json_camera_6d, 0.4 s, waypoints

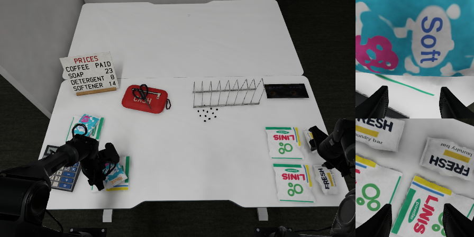R 477 125 739, 23 40 89, 33 82 -46, 51. L -304 211 819, -16 58 80, 52 74 -43, 52. Camera 861, -2 -48 -88
{"right": {"position": [0.477, 0.125, 0.739], "rotation": [0.915, -0.400, -0.051, 0.334, 0.823, -0.460], "gripper": 0.051}, "left": {"position": [-0.304, 0.211, 0.819], "rotation": [0.836, -0.350, 0.422, 0.524, 0.735, -0.430], "gripper": 0.052}}

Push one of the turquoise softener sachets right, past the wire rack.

{"right": {"position": [0.477, 0.126, 0.739], "rotation": [0.915, -0.400, -0.059, 0.329, 0.821, -0.466], "gripper": 0.052}, "left": {"position": [-0.283, 0.204, 0.836], "rotation": [0.837, -0.351, 0.419, 0.521, 0.746, -0.416], "gripper": 0.052}}
